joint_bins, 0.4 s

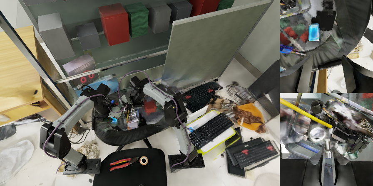R joints 35 128 110 -67 -29 -74, 337 -14 466, -21 45 -87, 93 36 -5, 13. L joints -26 91 78 -73 21 78, 241 159 538, -10 -35 -93, -96 27 0, 56. Camera -150 -11 1383, 56 -4 -83, -5 -100 1

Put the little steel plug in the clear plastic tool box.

128 129 125 129 128 128 0 128 128 128 128 128 128 163
